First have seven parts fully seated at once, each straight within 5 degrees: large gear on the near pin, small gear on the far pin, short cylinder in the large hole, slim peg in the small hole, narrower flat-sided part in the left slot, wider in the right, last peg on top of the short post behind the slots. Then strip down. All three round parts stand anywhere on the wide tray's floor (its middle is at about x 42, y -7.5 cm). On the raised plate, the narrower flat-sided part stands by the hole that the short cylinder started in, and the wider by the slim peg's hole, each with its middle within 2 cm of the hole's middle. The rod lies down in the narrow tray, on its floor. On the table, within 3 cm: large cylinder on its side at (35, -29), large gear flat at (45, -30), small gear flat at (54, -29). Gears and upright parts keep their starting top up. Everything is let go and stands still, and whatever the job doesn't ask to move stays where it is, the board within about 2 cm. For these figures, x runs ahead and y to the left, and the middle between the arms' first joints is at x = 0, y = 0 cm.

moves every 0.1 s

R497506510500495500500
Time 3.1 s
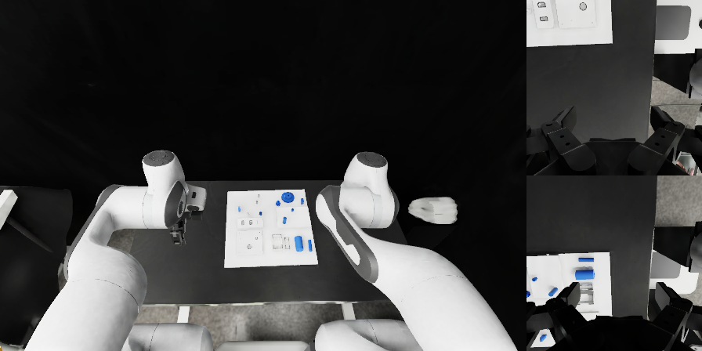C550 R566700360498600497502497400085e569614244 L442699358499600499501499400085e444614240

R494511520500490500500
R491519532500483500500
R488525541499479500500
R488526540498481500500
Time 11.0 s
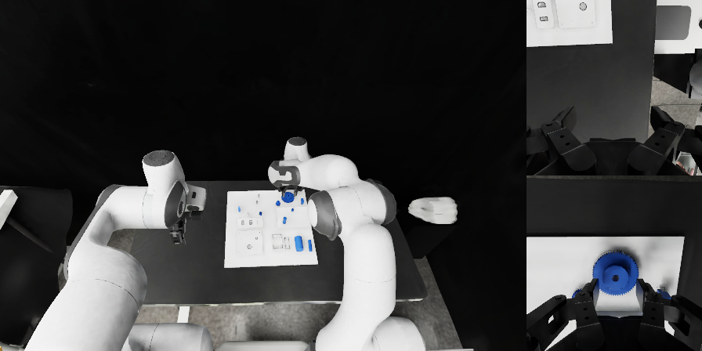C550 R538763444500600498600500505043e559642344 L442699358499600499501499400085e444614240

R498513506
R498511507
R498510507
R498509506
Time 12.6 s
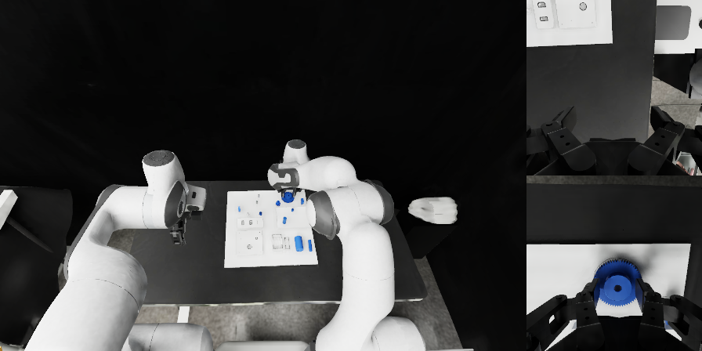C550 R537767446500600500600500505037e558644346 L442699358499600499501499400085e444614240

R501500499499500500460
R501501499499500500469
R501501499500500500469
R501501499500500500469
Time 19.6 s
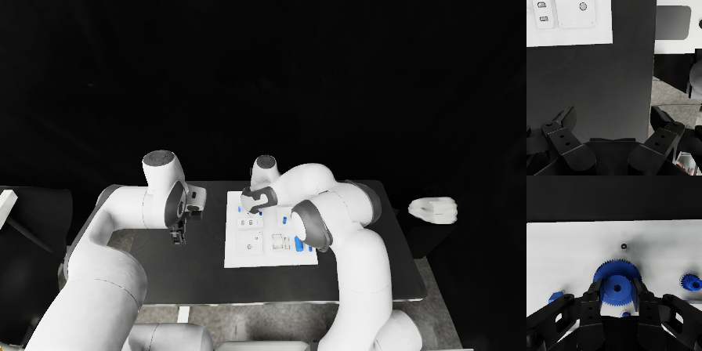C550 R500762435492598519600507505031e547636337 L442699358499600499501499400085e444614240

R498504507
R498505505
R499505503499500500490
R499504502497500499490
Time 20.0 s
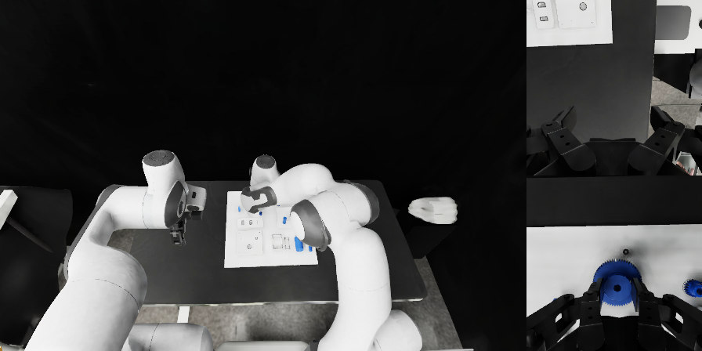C550 R500763436491598519600508505031e546637338 L442699358499600499501499400085e444614240

R500503501495500498490
R500500501493500497490
R500501501491500497490
R500503501490500496490
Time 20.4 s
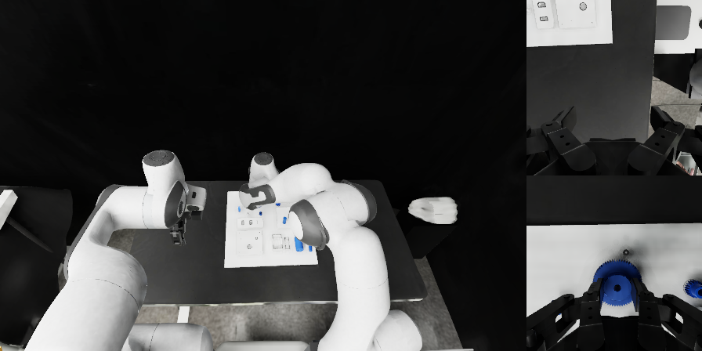C550 R499765437494599514600505505031e546640340 L442699358499600499501499400085e444614240

R500504501489500496490
R500504501489500496490
R500505501490499497490
R500504501491499497490
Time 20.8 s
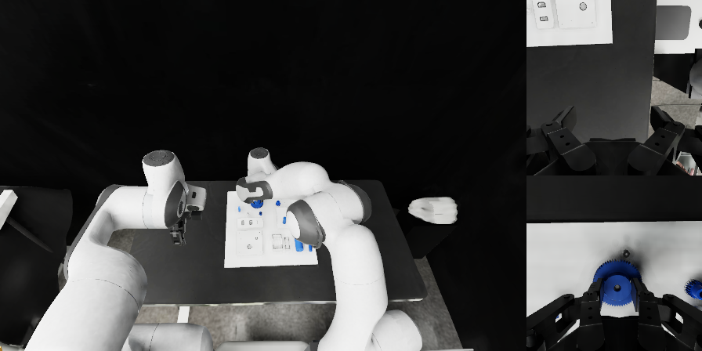C550 R499766437498600505600501504031e545644342 L442699358499600499501499400085e444614240

R500503500494499499490
R500503500496499499490
R500503499
R500503499
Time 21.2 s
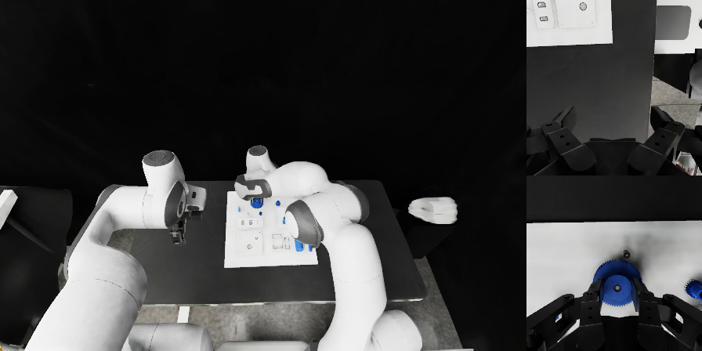C550 R499767437500600502600500504031e544645343 L442699358499600499501499400085e444614240

R500503499
R500503499
R500503499
R500503499
R500503499
R500503499
R500501499498499500514
R500500499498499500508
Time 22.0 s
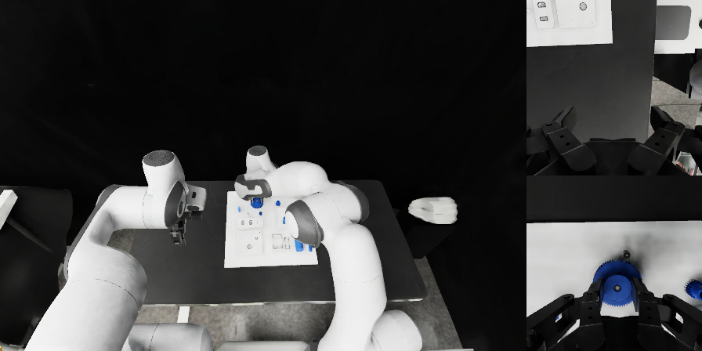C550 R499767437500600502600500504034e544645343 L442699358499600499501499400085e444614240

R500499499498499500508
R500498499
R500494498
R501490497
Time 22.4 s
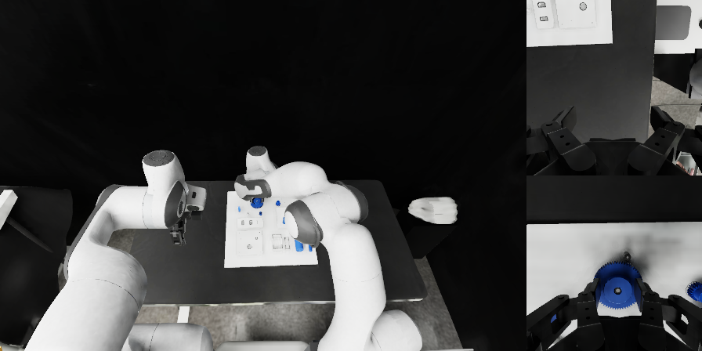C550 R499768438500600502600500504039e544646344 L442699358499600499501499400085e444614240

R501486496
R501482495
R502476495
R502470493
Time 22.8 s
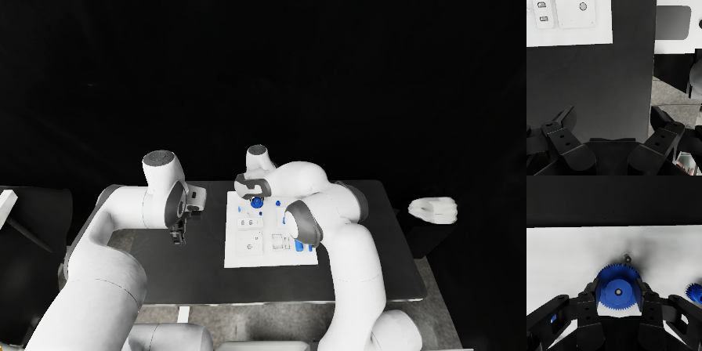C550 R499766439500600502600500504039e544646344 L442699358499600499501499400085e444614240

R516470491
R529471489
R543477487497499500492
R551482484497498500492
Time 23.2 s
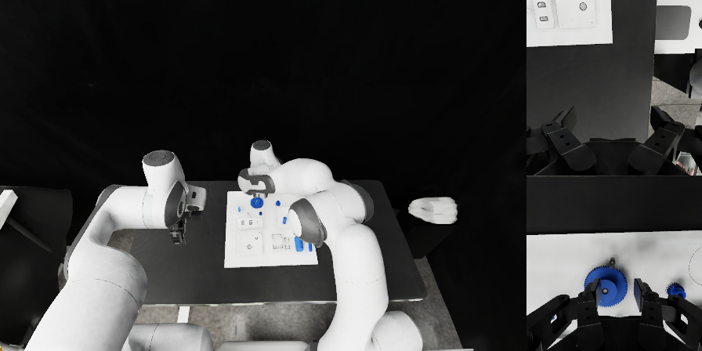C550 R505762441500600502600500503035e547643343 L442699358499600499501499400085e444614240

R550486481497497500493
R541487480497497501500
R531490481498497501500
R523491482499497501500
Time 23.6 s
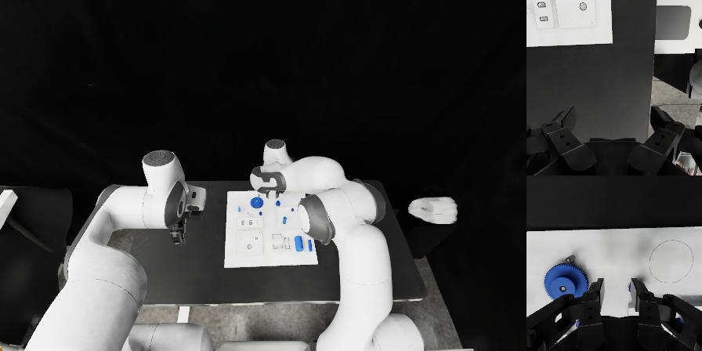C550 R518762440501600500600499503032e552641343 L442699358499600499501499400085e444614240

R518493483499497502500
R515493484499497502500
R514492485
R512491486
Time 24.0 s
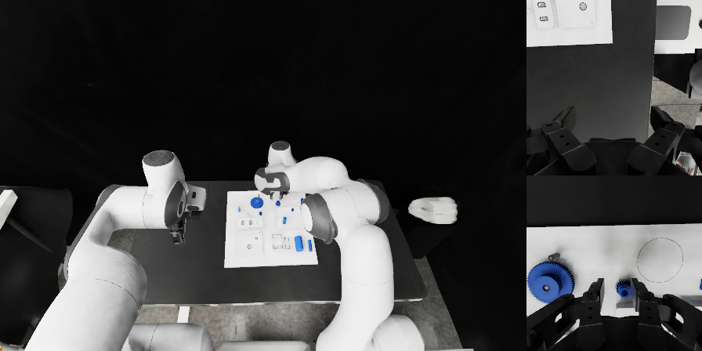C550 R522763440501600500600499503032e554640343 L442699358499600499501499400085e444614240

R509492487
R506494487
R504496487
R503495487
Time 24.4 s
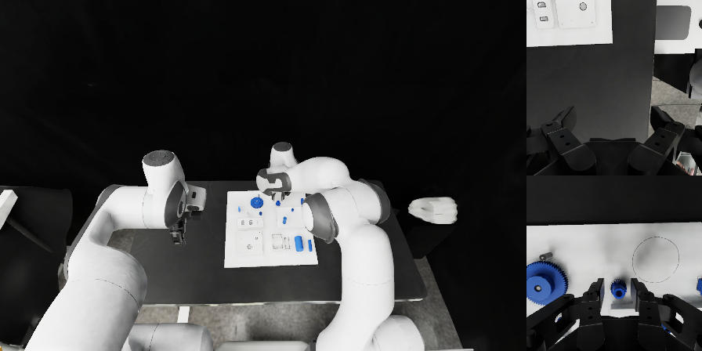C550 R524765439501600500600499503032e554640343 L442699358499600499501499400085e444614240

R502494488
R502492489
R502491490
R502491490
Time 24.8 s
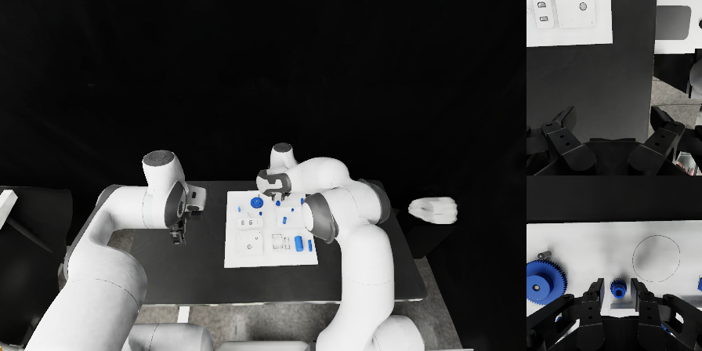C550 R524765439501600500600499504032e555640343 L442699358499600499501499400085e444614240

R502491490
R502491490
R502491492
R501493494
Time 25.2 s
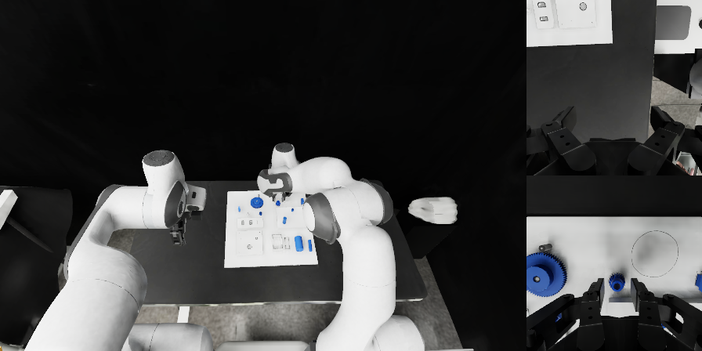C550 R525764437500600500600500505032e555638341 L442699358499600499501499400085e444614240

R500496497
hold
R499503501
R499504502
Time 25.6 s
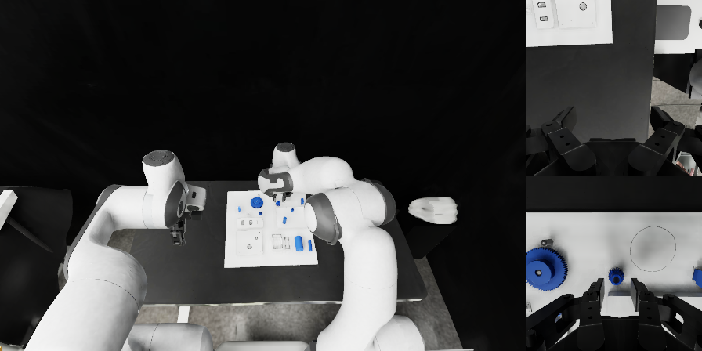C550 R525762436500600499600500505032e555637340 L442699358499600499501499400085e444614240

R499503503
R499503503
R499503503
R499503503
R499503503
R499503503
R499502503
R499501503
R499500503
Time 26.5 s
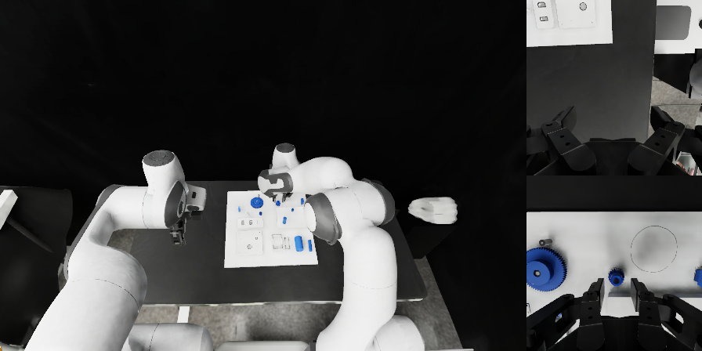C550 R525763436499600499600501505032e555637340 L442699358499600499501499400085e444614240

R499500503
R499500502
hold
hold
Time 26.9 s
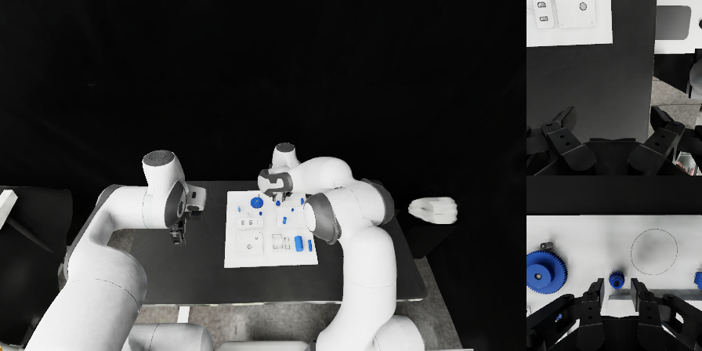C550 R525763437499600500600501505032e555638341 L442699358499600499501499400085e444614240

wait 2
R500502499
R500505498
R500507498
R500508498
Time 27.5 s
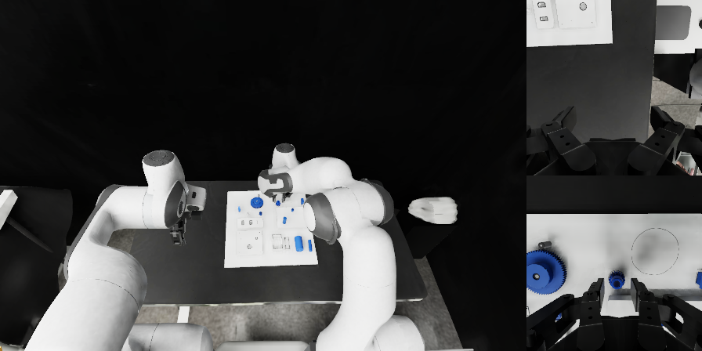C550 R525764436499600499600501505032e555638341 L442699358499600499501499400085e444614240

R499508499
R499507500
R499506501
R500504502
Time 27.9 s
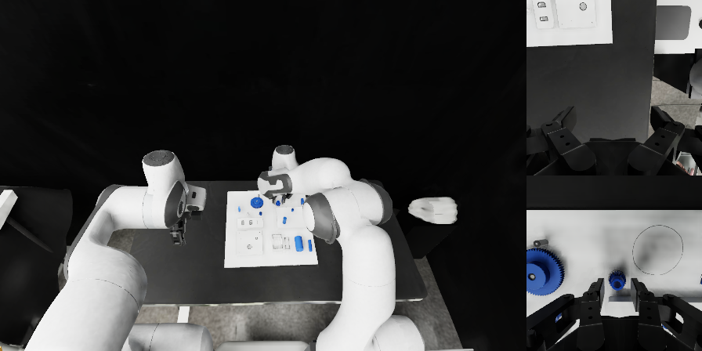C550 R525766436499600498600501505032e555639342 L442699358499600499501499400085e444614240

R500502502
R500501502
R500500502
hold
hold
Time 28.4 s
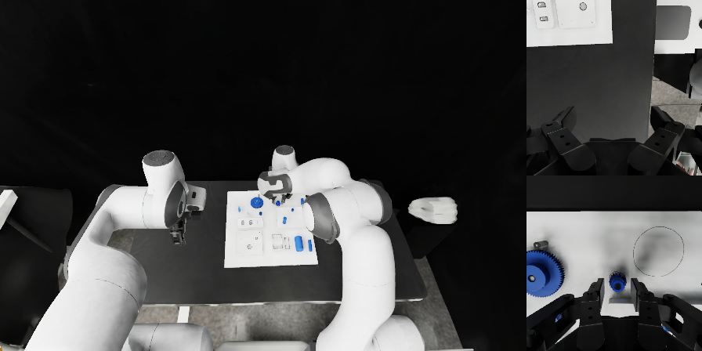C550 R524766436499600499600501505032e555639342 L442699358499600499501499400085e444614240

hold
hold
R501500500500501499469
R501500500500501499469
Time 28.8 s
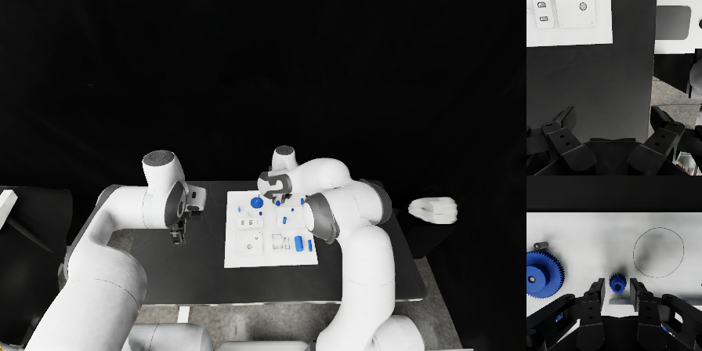C550 R525766436499600499600501506023e555639342 L442699358499600499501499400085e444614240

R501500500500501499470
R500500499500501499485
R500500499500501499486
R500500499500500499486
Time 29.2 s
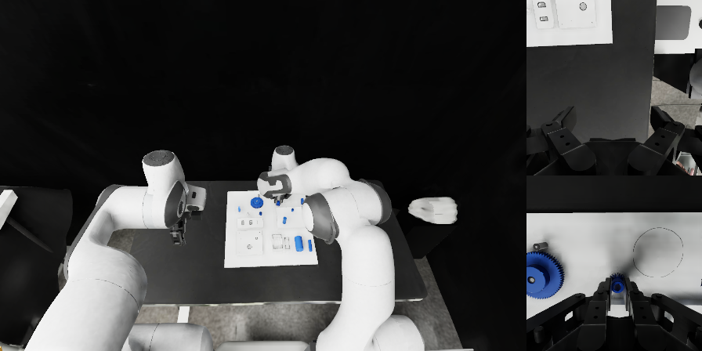C550 R525766436500600500600500505014e554639342 L442699358499600499501499400085e444614240

hold
hold
hold
hold
R501496499
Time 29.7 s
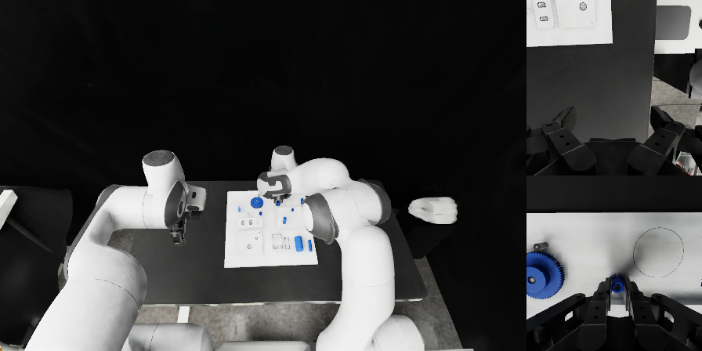C550 R524766436500600500600500505014e554639342 L442699358499600499501499400085e444614240

R501492499
R501483499
R501475499
R490471503503500501490
R479469505505500502490
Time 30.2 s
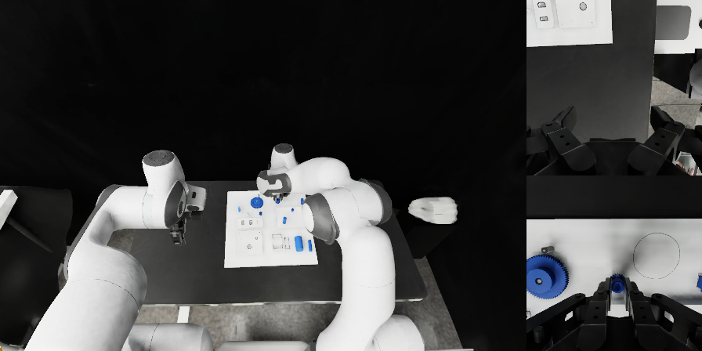C550 R523763438500600502600500505014e554638341 L442699358499600499501499400085e444614240

R467475507507500504490
R461483509509500504490
R463490509509500504490
R472494507507500503490
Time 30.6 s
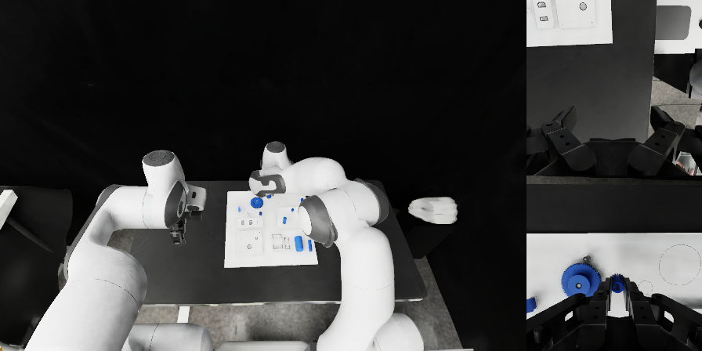C550 R512758441496599510600503505014e551637339 L442699358499600499501499400085e444614240

R479499506506500503490
R485502506505500503490
R488504505505500503490
R489504504504500502490
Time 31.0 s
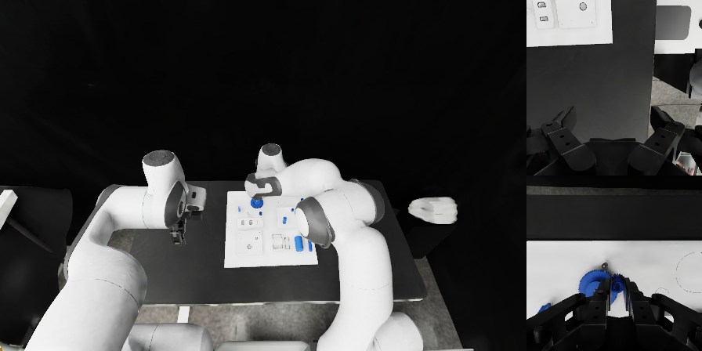C550 R507758442494599515600505505014e549638339 L442699358499600499501499400085e444614240

R490503503503500502490
R491502502503500502490
R493503503
R495505502
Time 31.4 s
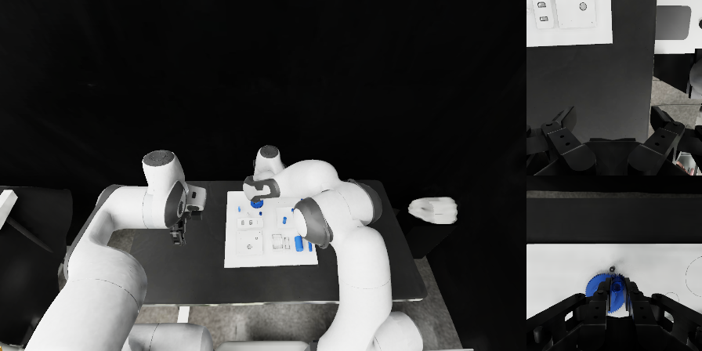C550 R504759443493598517600506506014e549639340 L442699358499600499501499400085e444614240

R496506502
R497505502
R498503502
R499500503
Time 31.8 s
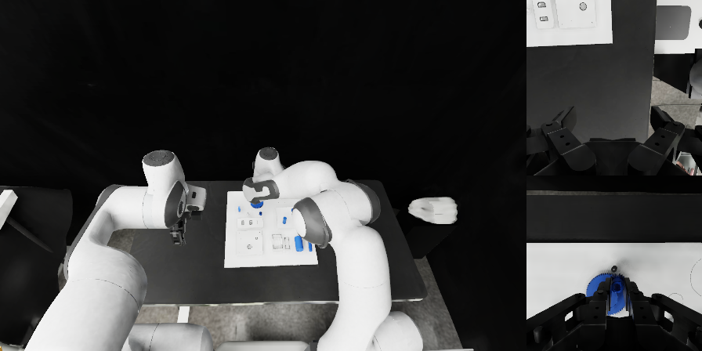C550 R503761443493598517600506506014e548639340 L442699358499600499501499400085e444614240

R499499503
R499499503
R499499503
R500499503
R500499502
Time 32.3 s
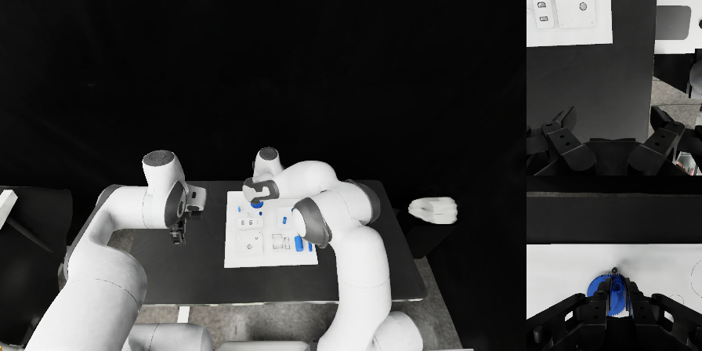C550 R503761443492598518600507506014e548640340 L442699358499600499501499400085e444614240

hold
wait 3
R499499505
R497498509
R497500509
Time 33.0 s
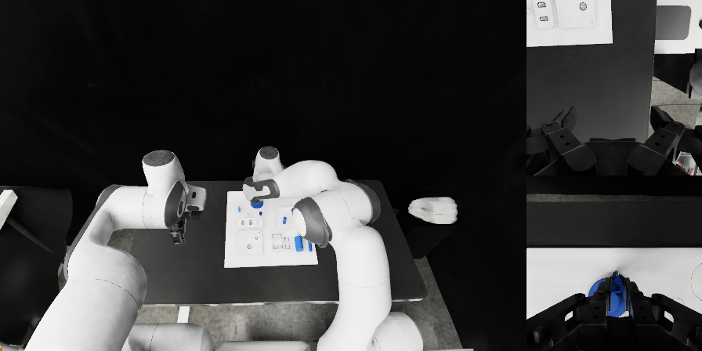C550 R503760445492598519600508506014e548640341 L442699358499600499501499400085e444614240

R498503506
R499506502
R500507500
R500505499
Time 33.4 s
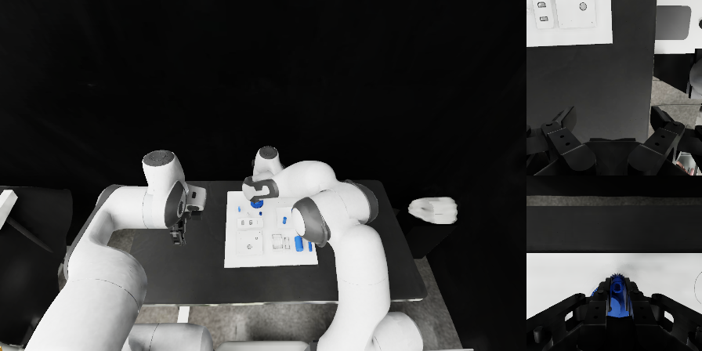C550 R502762446491598519600508505014e548642342 L442699358499600499501499400085e444614240

R500504499
R500502499
hold
R500501500
